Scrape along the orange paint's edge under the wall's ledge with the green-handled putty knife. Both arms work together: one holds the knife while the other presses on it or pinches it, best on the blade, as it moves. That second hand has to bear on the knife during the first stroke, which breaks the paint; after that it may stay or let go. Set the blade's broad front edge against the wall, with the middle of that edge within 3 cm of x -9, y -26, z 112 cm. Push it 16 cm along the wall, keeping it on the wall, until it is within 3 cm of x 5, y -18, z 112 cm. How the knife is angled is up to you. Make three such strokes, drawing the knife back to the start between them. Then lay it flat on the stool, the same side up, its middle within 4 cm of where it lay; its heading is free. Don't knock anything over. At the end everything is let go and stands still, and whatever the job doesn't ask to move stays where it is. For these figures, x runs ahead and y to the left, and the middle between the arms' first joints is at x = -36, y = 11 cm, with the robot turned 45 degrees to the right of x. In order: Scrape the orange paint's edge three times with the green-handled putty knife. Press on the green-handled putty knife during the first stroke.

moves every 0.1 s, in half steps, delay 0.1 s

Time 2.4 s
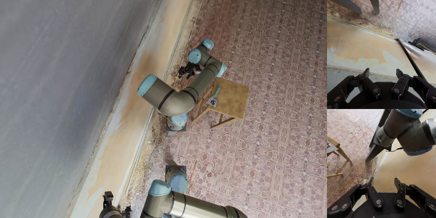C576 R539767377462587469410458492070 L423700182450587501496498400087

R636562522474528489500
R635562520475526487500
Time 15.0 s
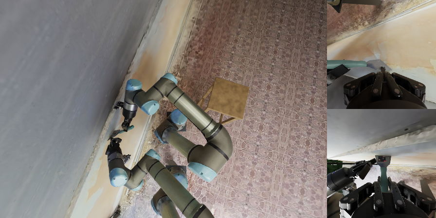C576 R438729276472578443520562575027 L415736263462571560437528427000

L500500500
L500500500
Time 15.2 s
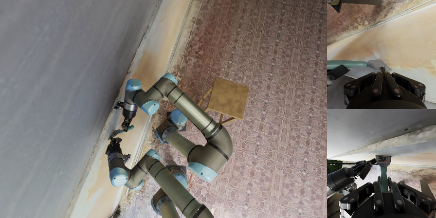C576 R438729276472578443520562575027 L415736263462571560437528427000

hold
hold
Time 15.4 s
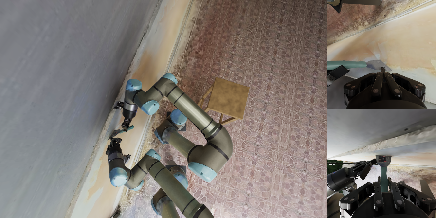C576 R438729276472578443520562575027 L416736263462571560437528427000

hold
L499500504
L500502508
R497500490 L498502499
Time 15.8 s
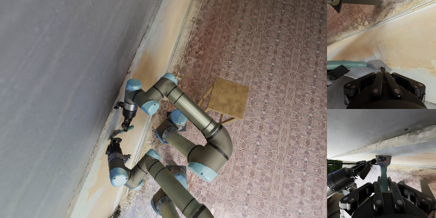C576 R438729276473578443520562575027 L415737264462571560437528427000

R494500481499500502490 L494502487
R489498462 L487500464
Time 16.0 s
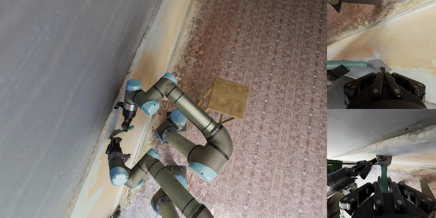C576 R438729275472578443520562575027 L415736263462570560437528427000

R485500450497500505490 L486502452
R482498441 L483500442
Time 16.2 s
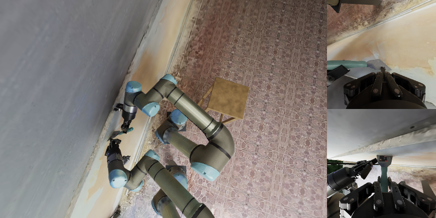C576 R436729270471577443519563575027 L413737258462571560437528427000

R480500441 L483500442
R480498439499500504490 L481500443
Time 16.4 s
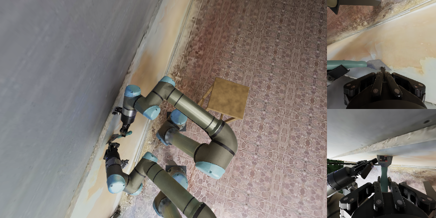C576 R435729266471577443519563575027 L412736254462571560437528427000

R480500441 L481500443
R482498441 L482498445
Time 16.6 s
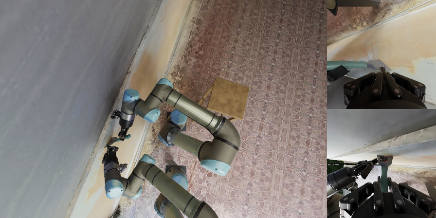C576 R433729261470576443518564575027 L410736249462571560437528427000

R482498441499502502490 L481498443
R480500441 L481500443
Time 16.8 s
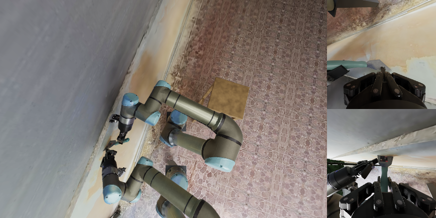C576 R431729254469576443518564575027 L408736242462571560437528427000

R480500441499500504490 L481500443
R480500441 L484500444
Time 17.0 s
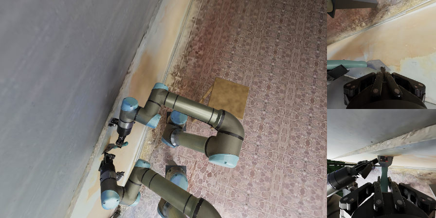C576 R430729250468575443518564574027 L407736238462571560437528427000

R482500441499500504490 L482498445
R482500441 L482500445
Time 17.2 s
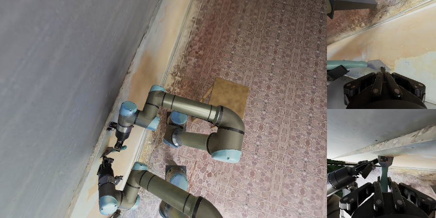C576 R428728244467575443517565574027 L405736232462571560437528427000

R483500442499500504490 L481500443
R486500454 L486500454
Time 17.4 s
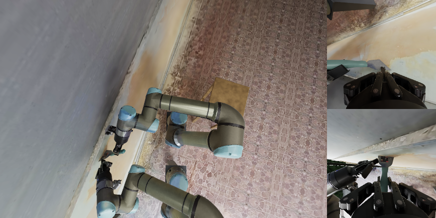C576 R426729240467575442517565574028 L404736228462571560437528427000

R488498466499500504490 L490500465
R495500483 L495500485
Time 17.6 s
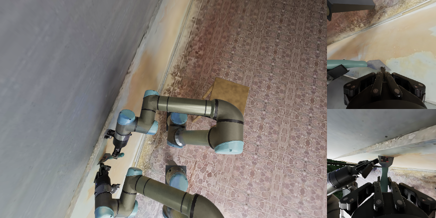C576 R425728236466574442516565574028 L402736225462571560437528427000

R497498490 L498500494
R499500498
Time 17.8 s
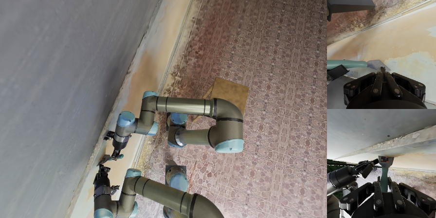C576 R425728235465574442516565574028 L402736224462571560437528427000

hold
hold
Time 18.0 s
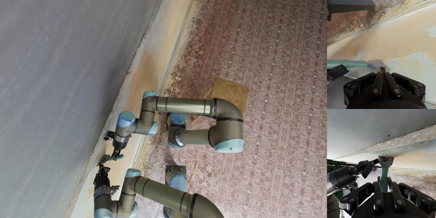C576 R425728235465574442515565574028 L402736224462571560437528427000

hold
R514498511 L501480498499498498500
R530498523 L503462495497498497500
R539500553 L505430490494496493500
